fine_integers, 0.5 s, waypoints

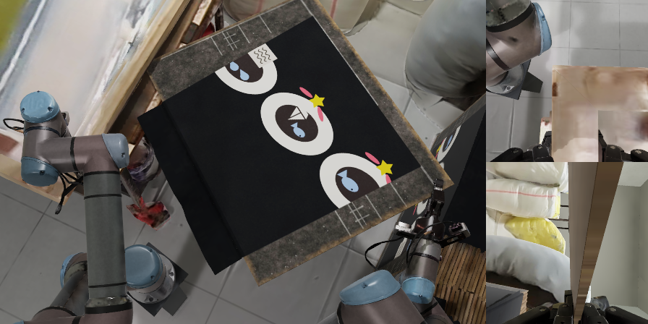R 662 -212 813, 94 34 -4, 1 9 100, 6. L 72 572 870, -11 -3 -99, -25 97 0, 48. Camera -40 -90 2234, 28 22 -93, 62 -79 0
66176,-21230,81294,9754,15202,13815,602,7245,57190,86951,3887,-30006,168,4810

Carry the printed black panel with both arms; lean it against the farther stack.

68446,-26363,81137,9858,15212,13742,0,6880,57123,81977,3957,-30513,136,3024
